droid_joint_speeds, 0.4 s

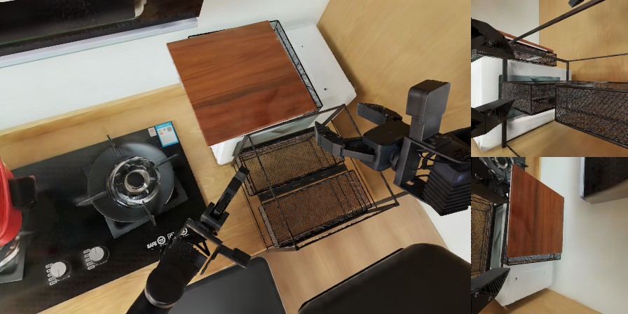R joints 6 -52 -27 -154 -125 59 -72, 377 -232 405, 80 12 -59, 15 -99 0, 103. L joints 0 30 -47 -99 -76 -3 18, 368 -78 170, 64 -77 2, 3 0 -100, 74. Camera 183 124 906, 29 -25 -92, -32 -94 15

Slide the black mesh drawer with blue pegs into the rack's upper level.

[0.00, 0.00, 0.00, 0.00, 0.00, 0.00, 0.00, 0.00, -0.05, -0.02, -0.03, 0.04, 0.00, -0.04, -0.01, 0.28]
